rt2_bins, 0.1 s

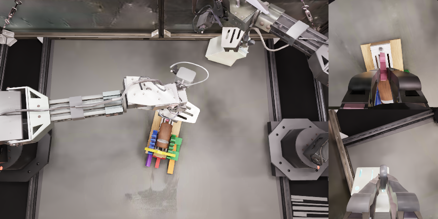R 320 -264 155, -13 -47 -87, -95 31 -3, 10. L 105 -28 98, 0 -1 -100, -38 -92 1, 9. Camera -3 0 769, 18 -2 -98, 0 -100 2

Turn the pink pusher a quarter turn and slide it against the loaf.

0 128 128 128 128 128 128 255 128 128 128 128 128 97 255
